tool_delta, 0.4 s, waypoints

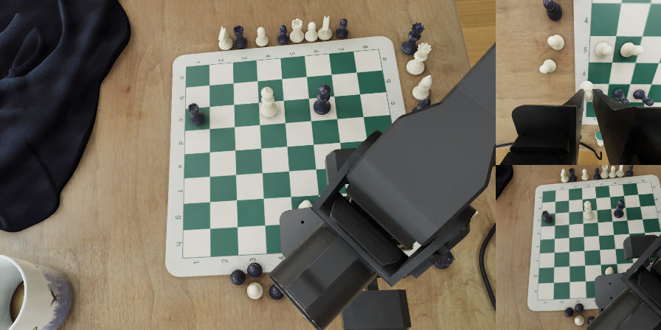R 76 503 78, 0 100 0, -3 0 100, 9. Camera 563, -10 93 35, 99 10 0

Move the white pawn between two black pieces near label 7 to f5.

R552602473499501500491
